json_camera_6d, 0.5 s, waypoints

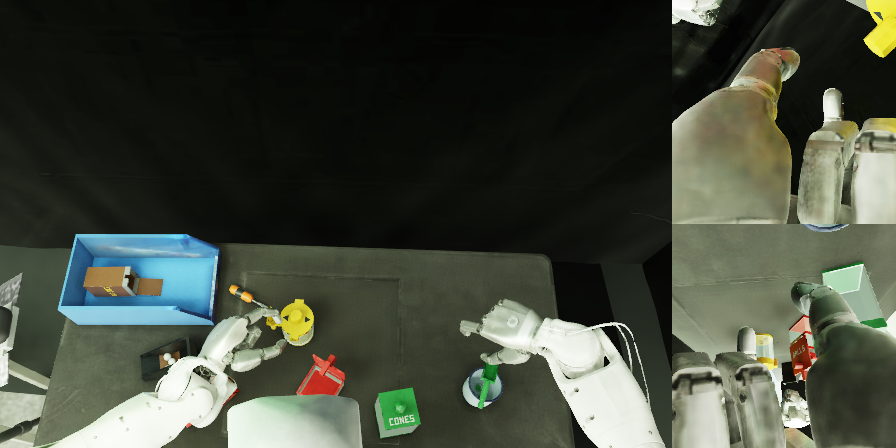R 292 243 1158, -20 38 90, 55 80 -22, 44, tips -56 -68 198, -54 -121 197, -28 -80 96, -7 -84 89, 10 -90 78. L -117 224 1171, 86 1 51, -25 -86 44, 35, tips -45 72 196, -43 115 195, -26 77 97, -6 78 93, 13 85 83. Camera 1311, 1 -47 -88
{"right": {"position": [0.292, 0.243, 1.158], "rotation": [0.808, -0.457, 0.371, 0.554, 0.803, -0.218], "gripper": 0.044, "thumb": [-0.056, -0.068, 0.198], "index": [-0.054, -0.121, 0.197], "middle": [-0.028, -0.080, 0.096], "ring": [-0.007, -0.084, 0.089], "little": [0.010, -0.090, 0.078]}, "left": {"position": [-0.117, 0.224, 1.171], "rotation": [-0.443, 0.503, 0.742, -0.249, -0.865, 0.436], "gripper": 0.035, "thumb": [-0.045, 0.072, 0.196], "index": [-0.043, 0.115, 0.195], "middle": [-0.026, 0.077, 0.097], "ring": [-0.006, 0.078, 0.093], "little": [0.013, 0.085, 0.083]}}

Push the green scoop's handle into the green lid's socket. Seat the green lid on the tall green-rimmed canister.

{"right": {"position": [0.315, 0.277, 1.168], "rotation": [0.581, -0.758, 0.298, 0.814, 0.553, -0.178], "gripper": 0.046, "thumb": [-0.056, -0.068, 0.198], "index": [-0.053, -0.120, 0.197], "middle": [-0.028, -0.080, 0.096], "ring": [-0.007, -0.084, 0.089], "little": [0.010, -0.090, 0.078]}, "left": {"position": [0.005, 0.270, 1.108], "rotation": [-0.584, 0.223, 0.780, 0.225, -0.879, 0.420], "gripper": 0.037, "thumb": [-0.045, 0.072, 0.196], "index": [-0.043, 0.115, 0.195], "middle": [-0.026, 0.077, 0.097], "ring": [-0.006, 0.078, 0.093], "little": [0.013, 0.085, 0.083]}}
